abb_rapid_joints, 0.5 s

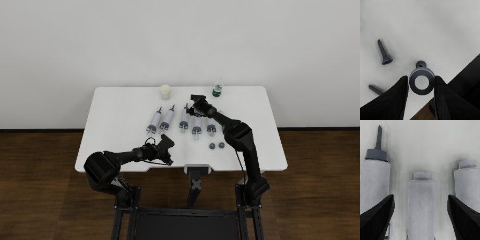R joints 35 130 -101 -17 52 46, 450 -70 76, 32 -4 -95, -9 -100 1, 62. L joints -42 84 -29 3 15 -3, 201 113 74, 27 -28 -92, -68 -73 2, 31. Camera -164 45 1079, 50 -1 -87, -1 -100 0
T_ROB_R: MoveAbsJ [34.6,129.6,-101.2,-17.1,52.4,46.4], vmax, fine, tool0;
T_ROB_R: g_MoveTo 62.2;
T_ROB_L: MoveAbsJ [-41.6,84.4,-29.4,2.8,15.3,-3.0], vmax, fine, tool0;
T_ROB_L: g_MoveTo 31.3;

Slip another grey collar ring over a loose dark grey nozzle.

T_ROB_R: MoveAbsJ [34.6,132.7,-96.6,-19.3,45.3,50.1], vmax, fine, tool0;
T_ROB_R: g_MoveTo 63.2;
T_ROB_L: MoveAbsJ [-40.2,97.9,-29.4,-5.4,1.8,5.7], vmax, fine, tool0;
T_ROB_L: g_MoveTo 20.2;
